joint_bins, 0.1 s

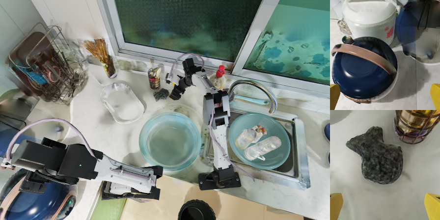R joints 10 138 118 -51 -32 -56, 514 -51 68, 18 58 -79, 95 -31 -1, 83. L joints 77 53 94 -79 0 0, 41 420 395, 17 79 -60, 98 -21 0, 94. Camera -120 31 972, 49 -3 -87, -8 -100 -1

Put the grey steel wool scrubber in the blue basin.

130 133 131 130 127 128 229 128 128 128 128 128 128 255
